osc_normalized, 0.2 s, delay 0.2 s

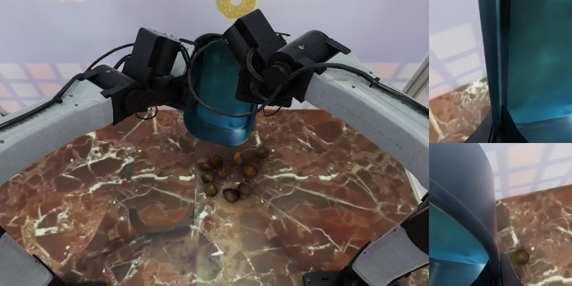R 354 -127 247, 64 -9 -77, -20 -98 -6, 3. L 394 27 213, 65 -38 -65, -45 -89 7, 3. Camera -81 -6 709, 55 -3 -83, -4 -100 1

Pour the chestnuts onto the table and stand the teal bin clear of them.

[-0.171, 0.217, -0.083, 0.089, 0.240, -0.034, 1.00, -0.190, 0.232, -0.060, 0.090, 0.235, -0.025, 1.00]
